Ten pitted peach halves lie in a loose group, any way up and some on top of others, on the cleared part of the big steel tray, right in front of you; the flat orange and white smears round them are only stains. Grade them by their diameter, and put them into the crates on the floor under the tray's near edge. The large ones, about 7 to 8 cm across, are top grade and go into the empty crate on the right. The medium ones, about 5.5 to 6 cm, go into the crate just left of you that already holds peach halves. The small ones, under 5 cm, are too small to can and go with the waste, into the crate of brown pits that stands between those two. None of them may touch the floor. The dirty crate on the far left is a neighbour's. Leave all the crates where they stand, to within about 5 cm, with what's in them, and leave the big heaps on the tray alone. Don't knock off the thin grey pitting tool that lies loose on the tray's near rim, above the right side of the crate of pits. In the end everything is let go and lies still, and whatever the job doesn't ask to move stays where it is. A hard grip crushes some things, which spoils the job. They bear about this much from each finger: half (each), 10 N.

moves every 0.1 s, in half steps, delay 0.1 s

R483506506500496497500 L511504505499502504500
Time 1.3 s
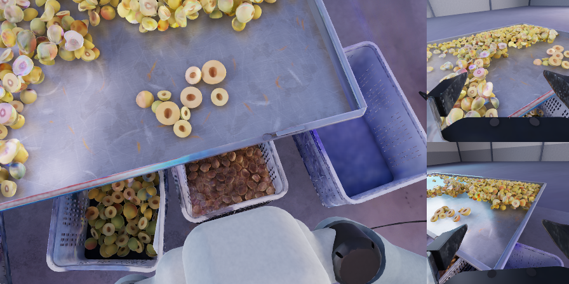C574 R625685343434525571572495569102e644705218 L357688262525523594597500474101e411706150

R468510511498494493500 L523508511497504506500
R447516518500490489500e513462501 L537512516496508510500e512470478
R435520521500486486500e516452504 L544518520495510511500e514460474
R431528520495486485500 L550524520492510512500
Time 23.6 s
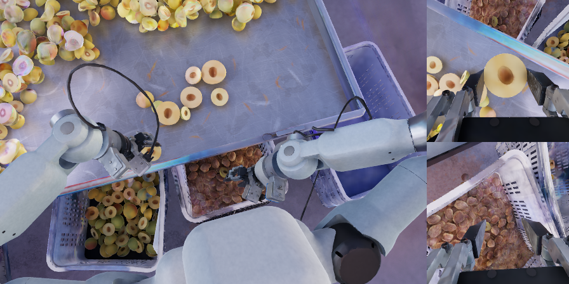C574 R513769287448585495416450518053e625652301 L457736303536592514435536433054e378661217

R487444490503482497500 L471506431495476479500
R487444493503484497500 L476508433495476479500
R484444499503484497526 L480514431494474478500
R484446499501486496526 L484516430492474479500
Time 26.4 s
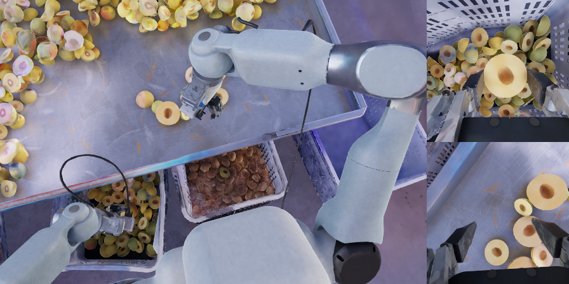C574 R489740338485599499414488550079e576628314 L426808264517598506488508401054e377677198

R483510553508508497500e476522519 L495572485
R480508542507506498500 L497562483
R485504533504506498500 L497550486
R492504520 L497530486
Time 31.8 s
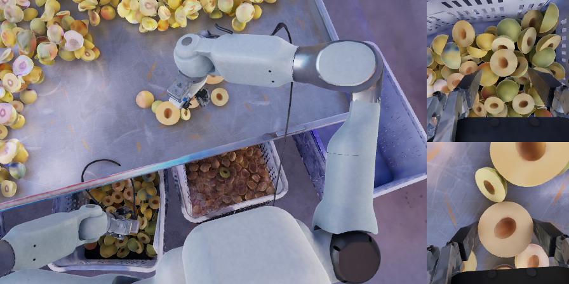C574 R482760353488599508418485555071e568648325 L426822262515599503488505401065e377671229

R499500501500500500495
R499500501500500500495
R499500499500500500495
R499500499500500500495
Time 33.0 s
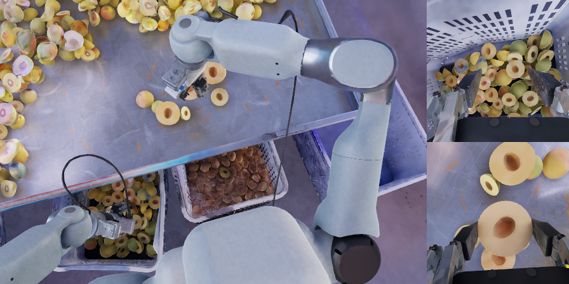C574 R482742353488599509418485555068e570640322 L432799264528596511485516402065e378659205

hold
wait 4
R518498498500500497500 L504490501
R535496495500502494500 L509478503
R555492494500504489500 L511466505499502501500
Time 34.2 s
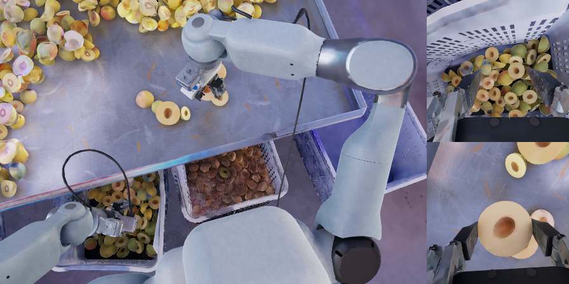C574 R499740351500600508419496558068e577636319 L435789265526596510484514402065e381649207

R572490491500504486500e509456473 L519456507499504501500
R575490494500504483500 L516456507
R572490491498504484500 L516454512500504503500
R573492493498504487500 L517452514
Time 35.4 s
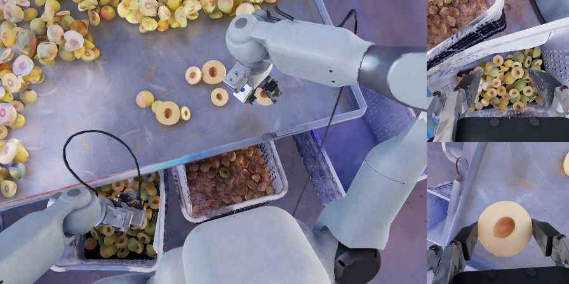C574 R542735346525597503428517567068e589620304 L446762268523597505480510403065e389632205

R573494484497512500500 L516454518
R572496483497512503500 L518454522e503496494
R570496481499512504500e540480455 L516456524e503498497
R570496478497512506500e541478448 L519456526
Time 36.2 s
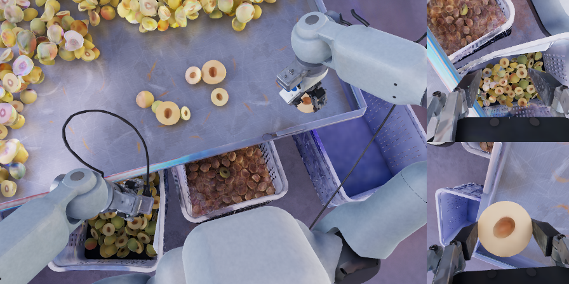C574 R570733338515599495441513580068e611618286 L453747275522597504479508403065e392626207

R567498476498518517500e555502434 L512472545
R570496476498518517500 L513476548503496500500e501496534
R567498476499520518500 L513478548501496499500e501498534
R567498476499520518500 L513482551501496496500
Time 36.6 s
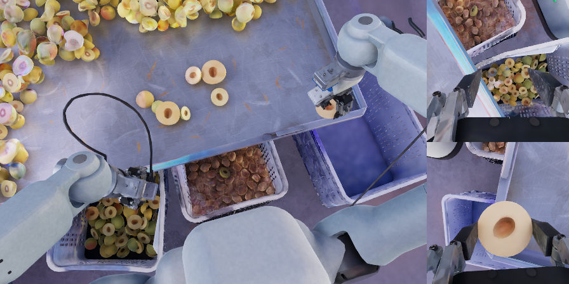C574 R583733334502600493451507587068e624621273 L455742283523597504483508402065e394624214

R566498474498520520500e538510431 L510486554503494497500
R566498477498522520500e521498434 L511490552503494497500
R573496478499522518500 L511490552501494499500
R570500478499522518500 L510492554501494499500
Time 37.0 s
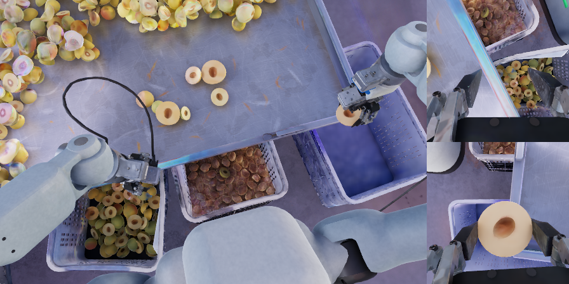C574 R596732329487599492463503593068e632624260 L457741292525597505487508401065e395623221

R567502479499522518500e507498452 L511492555503494497500
R569504480499522518500e498486462 L510494554501494496500
R576506478498522517500 L510494554501494496500
R572514480499520516500 L511492555503494497500
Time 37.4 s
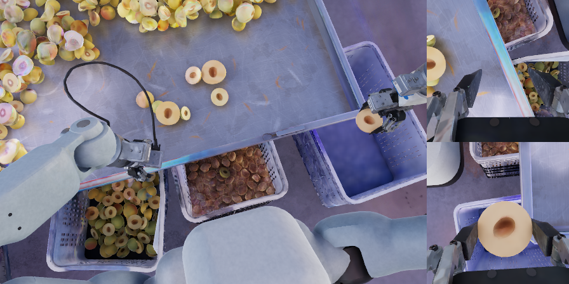C574 R609733324472596493476500597068e634625252 L459740301526596506493508401065e397622229

R569520483502518516500e502502486 L513492553503494497500
R562532484502516513500e501502496 L513494553503494497500e502512538
R563542483500516508500 L513494553500494497500e501514540
R548554490502510507500 L515494553501494496500
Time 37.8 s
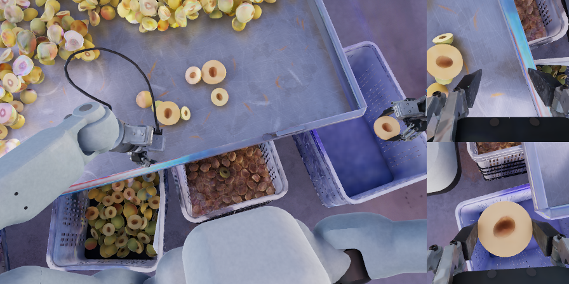C574 R621739321463593498487497599068e636627249 L461740311528596507497508400065e398623237

R538560495504506504500 L514494555503494497500
R525564499506502500500 L514494552500494497500
R517568500504498498500 L514494552500494497500
R506570503506496497500 L513494553503494497500
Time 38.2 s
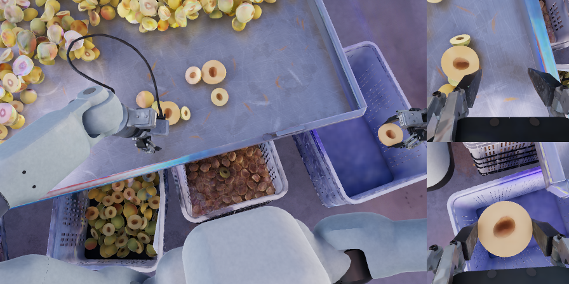C574 R627752321462593502489493599068e639633251 L463740320529595508502508400065e401624244

R504570504507496496500 L514496552503494497500
R500570503504496496500 L517496552503494497500
R500572500504496496500e519540509 L517496552501496499500
R500572503506494494500e517540511 L517494552500496497500
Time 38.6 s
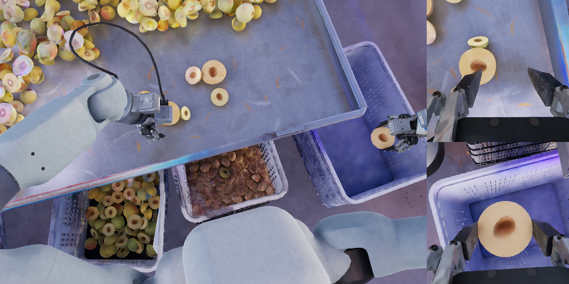C574 R628767323466594505485489598068e643640254 L465740329530595510506509401065e403625251

R500570506507494496500 L517494552501494496500e508518535
R500568506507496496500 L517496552503494497500e506520534
R503572500503496494500 L520498552500496497500
R501570501503496494500 L520496552500496497500
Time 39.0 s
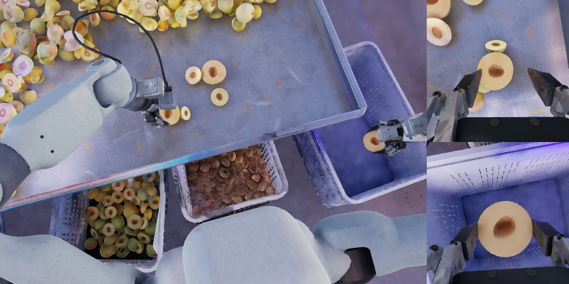C574 R628781324470595508480485597068e645648257 L468740338531595511510508401065e406627258

R502570504506496494500 L518496553503494497500
R504570504506496494500 L520496552503494497500
R504572501506494494500 L521498550500496497500
R506572503506494494500 L520498549500496497500
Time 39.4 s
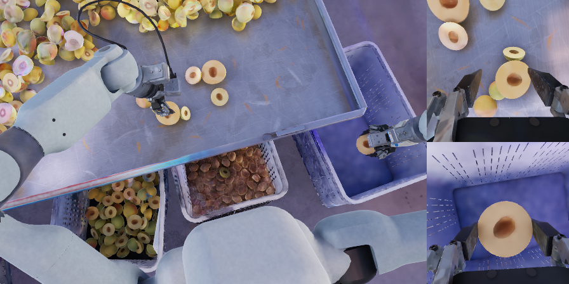C574 R629796326474596512475482595068e647656260 L471741348531594512514508401065e410629265

R506572503506496494500 L518496550501494499500
R504572504506496494500 L518496550501494499500
R504572501506496494500 L521496550500496497500
R506572503506496494500 L521498550500494497500
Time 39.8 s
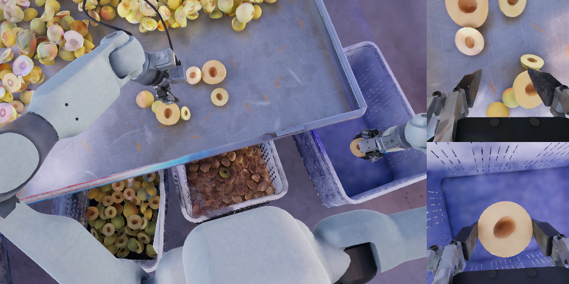C574 R629811328478596516471478593068e649666263 L474741357531594512518507402065e415632272

R507572501504496493500 L520498552503494497500
R504542501 L514496532e503520517
R504536501503498497500 L513496529500498497500e503520517
R509540505504498496500 L518494531
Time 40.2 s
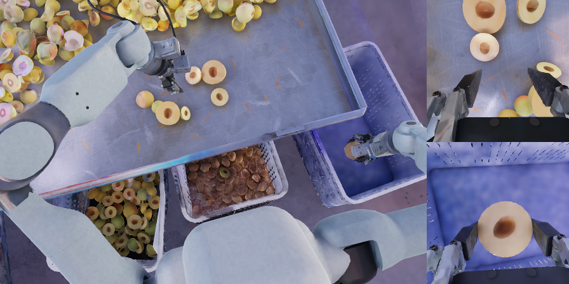C574 R630821329481596518468476592068e649675265 L476742363532594513521507402065e418635276

R503546500503498497500 L515494534501496499500
R503526497 L510494521
R507520498501500499500 L510496518
R507522501503498497500 L512496517
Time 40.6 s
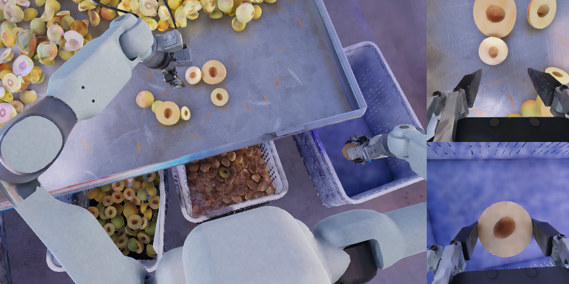C574 R630827329482596520466475591068e649680266 L477742368531594514523507403065e420637279

R504524498 L513496515501498496500
R503518497 L510494515e496514507
R504514498500500497500 L509494514
R504514498 L510494512
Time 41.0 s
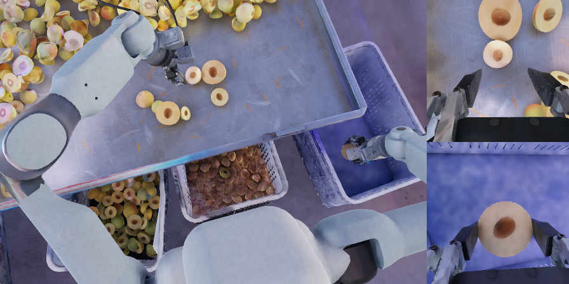C574 R631831330483596520465475590068e648683267 L478742370532594514523507403065e421639281

R501514499501498499500 L507494513
R503514500 L509496511
R503512497 L509494511
R503508497 L510494507
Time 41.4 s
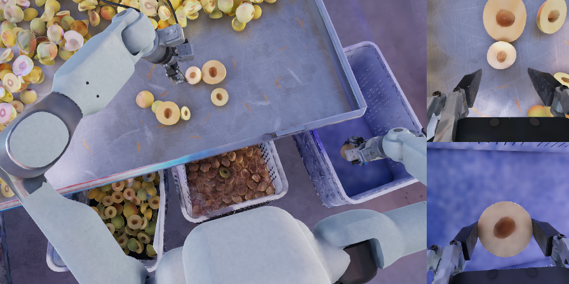C574 R630834330484596521464474590068e648685267 L478742372532594514524507403065e421639281

R504504498 L507494504
R503502497 L509496503
L509496503
L507494501
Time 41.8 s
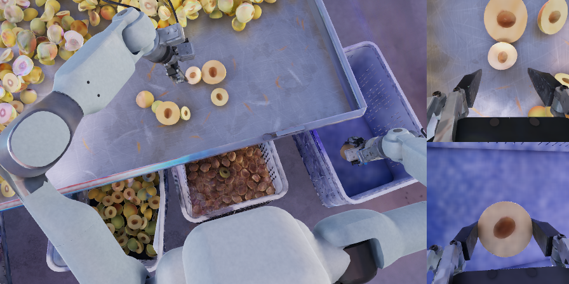C574 R631834330484596521464474590068e648685267 L479742372532594514524507403065e422640282

L504496501
hold
hold
hold
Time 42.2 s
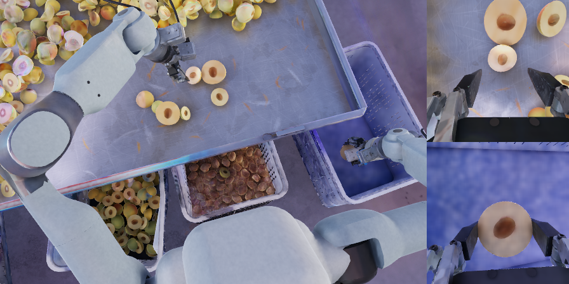C574 R631834329484596521464475590068e648688267 L479742372533593515524507403065e422641283

hold
R494528506 L507526507
R489556512 L517552514
R483570517 L523568511
R489568520 L523568508
R498538514 L511540505e499536516
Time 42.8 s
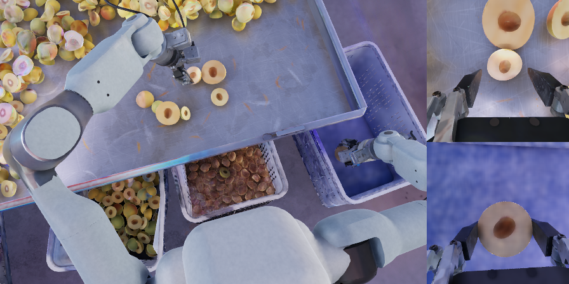C574 R628847331484597521464475590068e646697269 L483753375533593515524507403065e424646286

R497526511 L507528504499498501495e496530510
R500530514 L510522507499498499495
R493528510 L507522504499500499495
R496516507 L507516501500500500495
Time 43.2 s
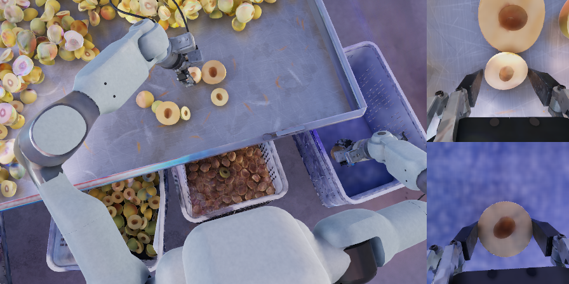C574 R626853333484596521464475590068e643704270 L484758375533593514524506403061e424651288

R503506506501500499514 L503506503500500500495
R500502503500500500513 L503502500500500500495
R499500501500500500509 L500502500500500500495
L500500500500500500495
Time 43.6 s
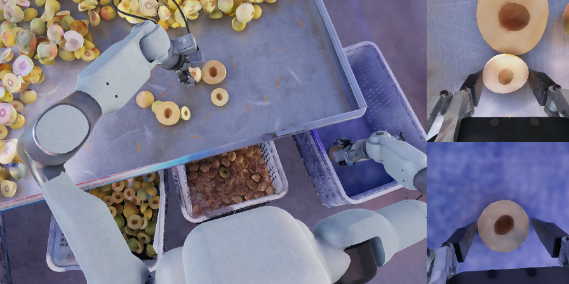C574 R627854333484597521464475590079e643705270 L485759376533593515524507403056e425652289

L501500499500500500495
L501502499500500500495
L501502499500500500508
R508452491 L501474499
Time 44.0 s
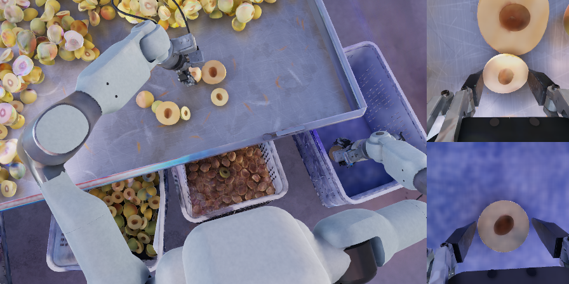C574 R627854334484597521464475590079e644702270 L485759376533593515524507403055e425651288

R518406481 L500446497
R526382478499500501500e533386474 L500412503
R512384476497502503500 L497396506e492460479
R500434483 L500432506e493480487
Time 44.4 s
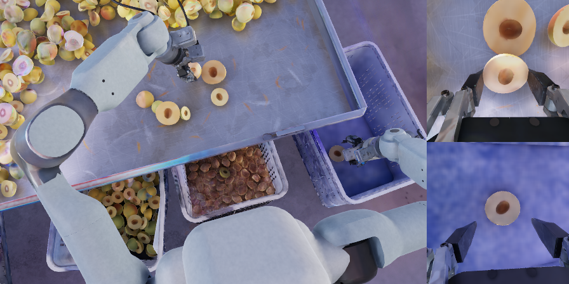C574 R631833330483596521466475591079e648688267 L485745375532594514524506403055e424647287

R497480492 L500474506
R493502493
hold
hold
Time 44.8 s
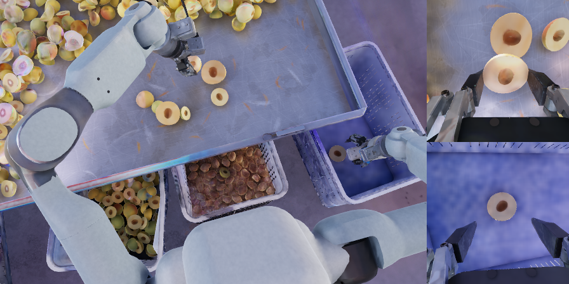C574 R631830329483597520465475590079e649680266 L485742376533593515524507403055e422644284

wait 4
R497482497500502503500 L491500486499498501500
R496466496500506506500 L482498469500498503500
R496444493500508506500 L473494453502496504500
R491434489502510507500 L469496440500496506500
R491430489502510507500 L469498431499496507500
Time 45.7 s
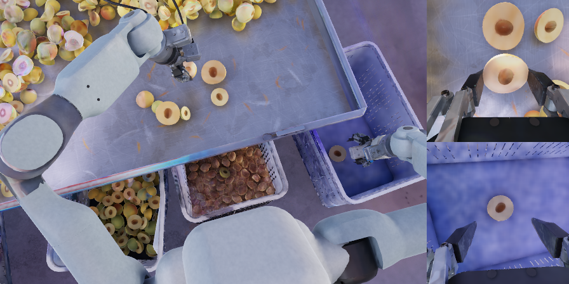C574 R629820329480595522473473592079e649672265 L480740368530594516527508404055e417640279

R491432486502510507500 L466500432500496508500e476454452
R490430488500510508500 L466498432502496507500e482448450
R490430485500510508500 L460498432500496508500
R491430489502510507500 L459500430499494507500
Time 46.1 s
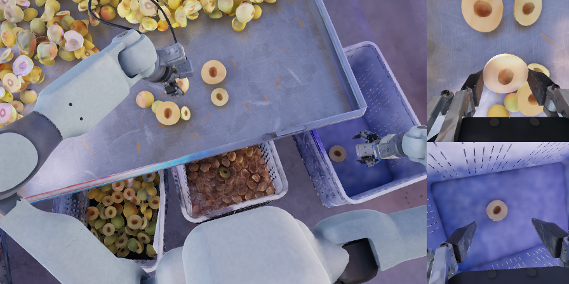C574 R627806326477594525482471594079e646656264 L474739355525595518530511405055e412633269

R491430489502510507500e476424499 L463500432499496507500
R490430490503510508500e472424501 L464500433499496507500e500448448
R491430486502508507500 L464500433500496506500e507442446
R491432486500510508500 L456500433500498508500
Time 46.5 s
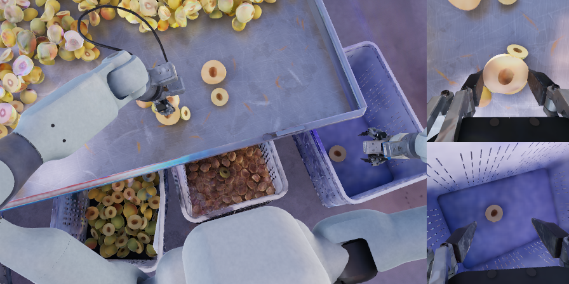C574 R625791324473592528492469595079e642642262 L467738342521596519532512406055e408626258

R491430489500512508500 L460500432500498506500
R491430492502510507500 L462498433502498504500e496464438
R490428490503510508500 L463500432502500504500e504458435
R491428489503512508500 L459500433503502506500
